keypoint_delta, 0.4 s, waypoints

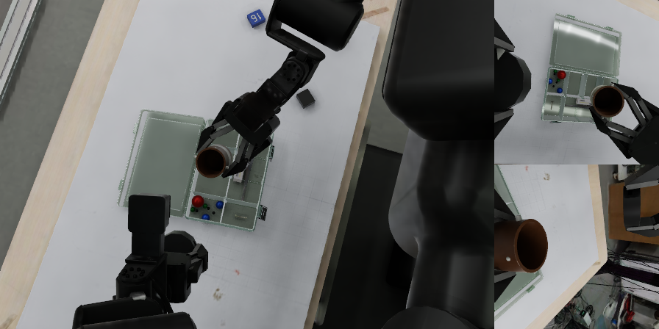R -52 953 233, -62 56 -55, -73 -15 67, 50. L -105 881 70, 12 91 40, 99 -10 -8, 59. Camera 1103, 0 97 23, 100 0 0

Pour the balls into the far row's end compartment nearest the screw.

R499498503486496511515501483 L500500500480502501519498499
